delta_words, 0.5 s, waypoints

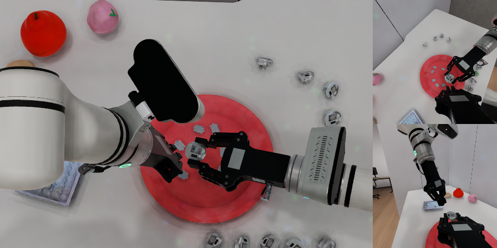R 22 654 206, -91 29 30, 32 2 95, 31. L -21 622 196, 31 93 21, 55 0 -83, 9. Camera 780, 0 93 36, 100 0 0

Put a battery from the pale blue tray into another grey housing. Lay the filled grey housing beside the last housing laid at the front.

R left 3 up 1 near 1 tipaway 2 ccw 2 tipleft 1 close 13 L right 6 up 2 tipaway 0 close 9
